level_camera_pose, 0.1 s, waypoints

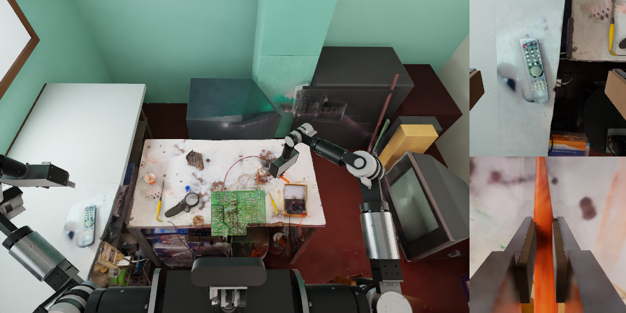R 250 1177 690, 0 100 1, 76 0 64, 8. L -550 790 420, -1 96 28, 100 0 3, 74. Camera 1212, 2 83 56, 100 -2 0
R562794423500600501576500564008 L363697355499596528600500503074

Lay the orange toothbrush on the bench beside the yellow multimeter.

R566790425500600500576500565000
